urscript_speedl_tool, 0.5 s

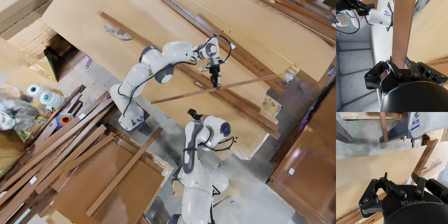R 167 1002 220, -30 88 36, -61 -47 64, 84. L 366 1046 448, 19 47 -87, -10 89 45, 50. Camera 1602, 0 97 25, 100 0 0

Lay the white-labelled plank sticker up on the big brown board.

speedl(in_tool([-0.135, -0.013, -0.037, -0.42, -0.03, 0.05]), a=5) # right
rq_move(14) # right
speedl(in_tool([0.018, 0.001, -0.015, 0.40, -0.24, -0.07]), a=5) # left
rq_move(225) # left
